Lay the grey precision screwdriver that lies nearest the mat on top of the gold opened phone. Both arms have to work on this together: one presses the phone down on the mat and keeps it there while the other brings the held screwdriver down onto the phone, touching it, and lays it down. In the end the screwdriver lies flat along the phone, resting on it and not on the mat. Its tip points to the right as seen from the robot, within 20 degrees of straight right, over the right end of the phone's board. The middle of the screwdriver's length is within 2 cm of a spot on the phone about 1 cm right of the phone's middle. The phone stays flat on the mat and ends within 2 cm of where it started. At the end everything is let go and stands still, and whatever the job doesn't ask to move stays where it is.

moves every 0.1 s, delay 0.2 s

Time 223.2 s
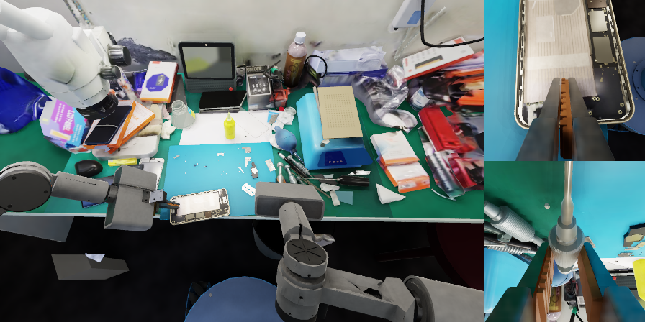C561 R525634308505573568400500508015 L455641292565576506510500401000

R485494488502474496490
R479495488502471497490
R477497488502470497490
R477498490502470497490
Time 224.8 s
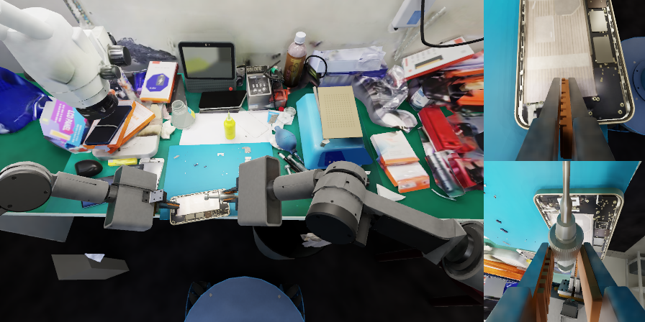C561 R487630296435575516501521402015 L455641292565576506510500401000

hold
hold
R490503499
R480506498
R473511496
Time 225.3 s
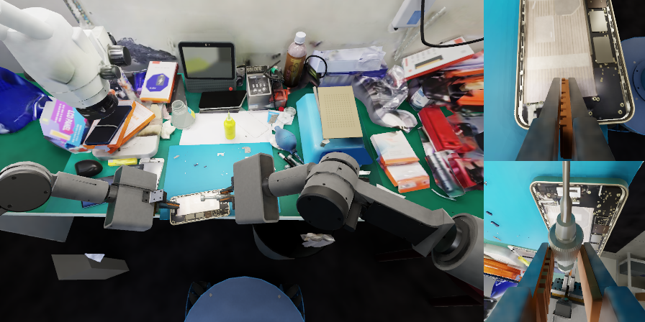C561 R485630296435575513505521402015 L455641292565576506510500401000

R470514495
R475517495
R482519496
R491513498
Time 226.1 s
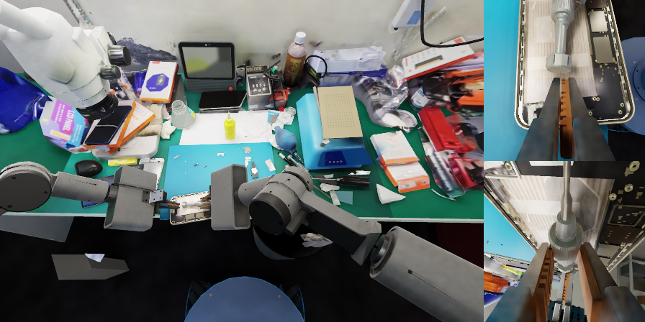C561 R472640294435575513505521402015 L454641292565576507510500401000

R500500500
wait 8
R500498500 L501501500
R500497500 L502502501
R500497500 L501503501
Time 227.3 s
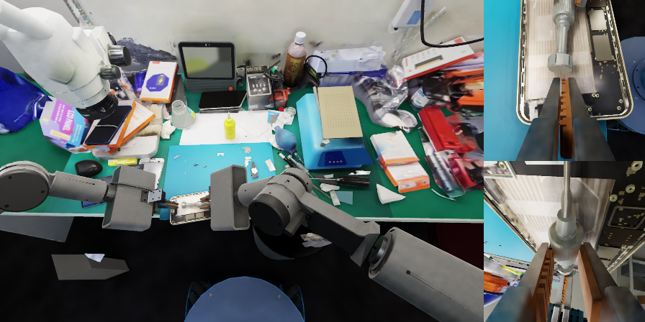C561 R471640294435575513505521402015 L454641292565576507510500401000

R500498500 L500503500
L500502500
L500502500
hold
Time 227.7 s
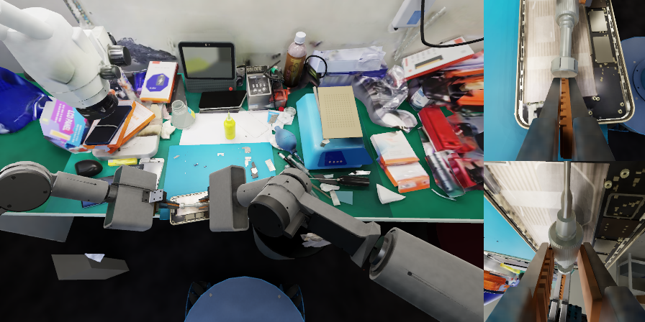C561 R471639294435575512505521402015 L455641292565576506510500401000

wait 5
R501501500
R502502500
R502502501
R501502501
R500502500
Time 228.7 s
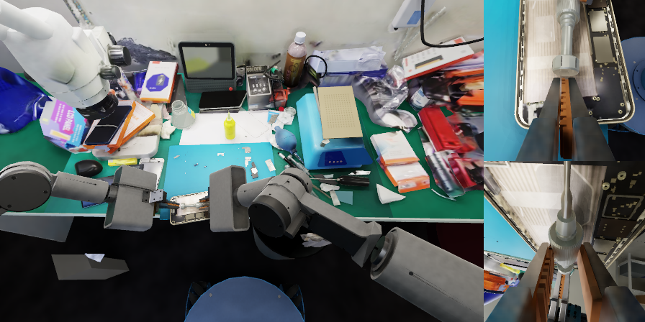C561 R471639293435575512505521402015 L455641292565576506510500401000

R500503500
R500502500
R500502500
hold
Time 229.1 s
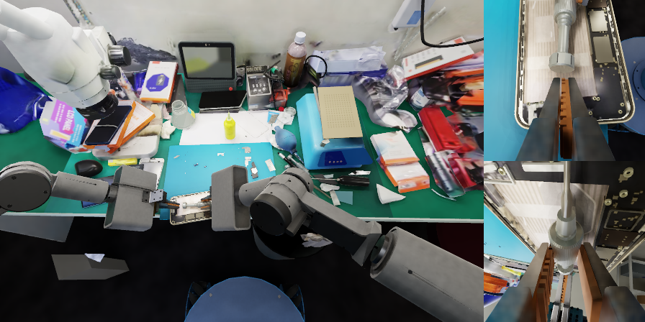C561 R472640294435575512505520402015 L455641292565576506510500401000

hold
hold
hold
R501500500500500500514
R501499500
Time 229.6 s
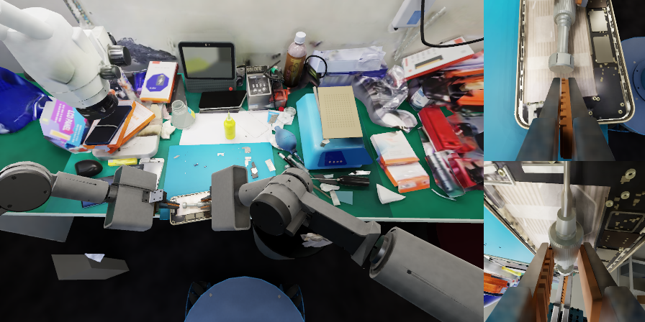C561 R472641294435575513505520402015 L455641292565576506510500401000

hold
R500499499
R502497498
R504496498
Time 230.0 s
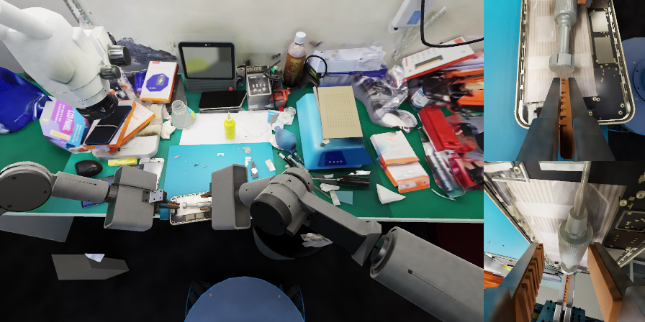C561 R472640295435575513505522402027 L455641292565576506510500401000

R510490499 L500496500
R516485499 L499492500
R527477500 L496483499
R535471501 L493474500
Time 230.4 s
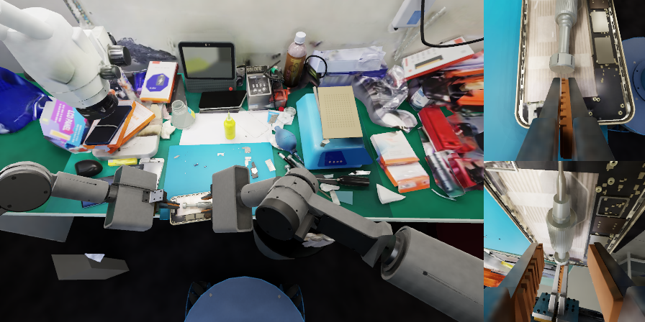C561 R474637292435575512505520402027 L455641292565576506510500401000

R540469504 L486470499
R542469504 L480470498
R535475504 L481477499
R528481504 L484484499
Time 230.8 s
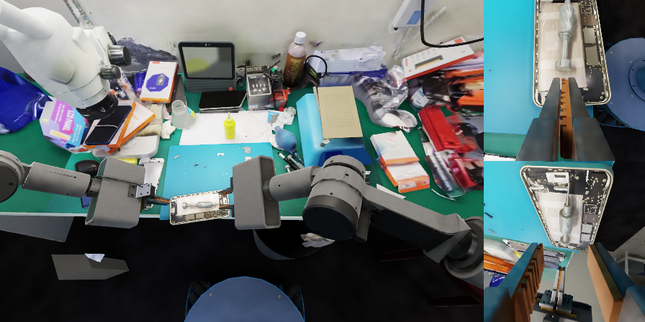C561 R488625292435575512506521402027 L450630292564576506510500400000

R515491502 L492492499
R505497501 L498498500
hold
hold
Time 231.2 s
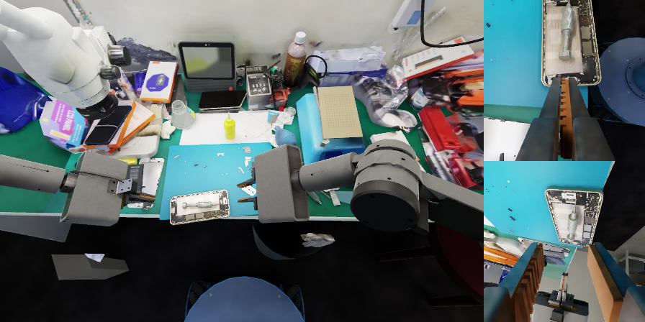C561 R497619294435575513505521402027 L445624292564576507511500401000

hold
hold
hold
hold
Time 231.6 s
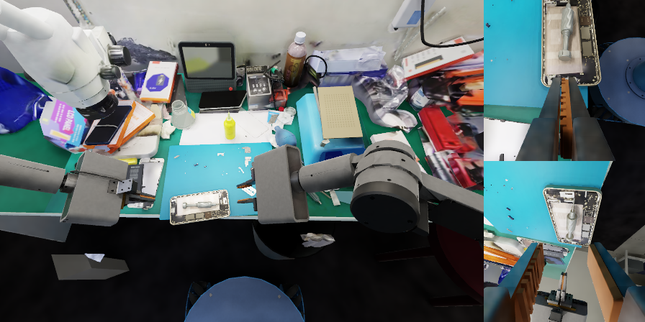C561 R497619293435575513505521402027 L445624292564576507511500401000

hold
hold
hold
hold
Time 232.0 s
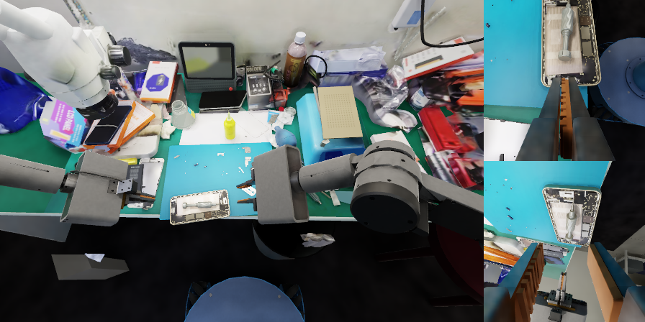C561 R497619293435575513505521402027 L445624292564576507510500401000

hold
hold
hold
hold
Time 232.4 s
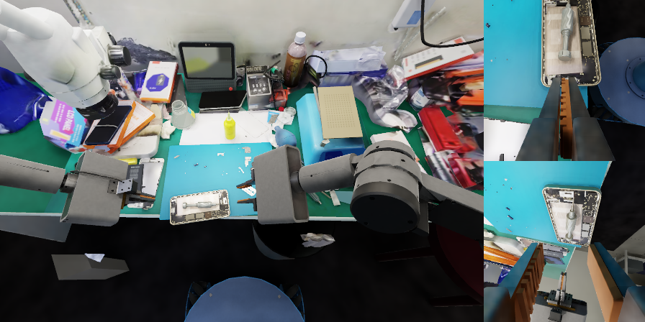C561 R497619293435575513505521402027 L445624292564576507510500401000

done
